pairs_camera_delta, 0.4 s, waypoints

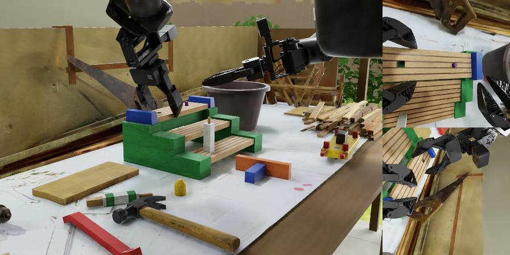R 44 -131 1245, -95 26 15, 9 -23 97, 23. L -69 -36 1173, 27 77 58, 81 14 -56, 70. Camera 351, 0 -97 -23

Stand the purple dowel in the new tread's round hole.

R: position x=+36 y=-46 z=+46 rotation rx=+2.0 ry=-18.1 rz=-20.4 grip=+1 | L: position x=+0 y=+0 z=+0 grip=-15
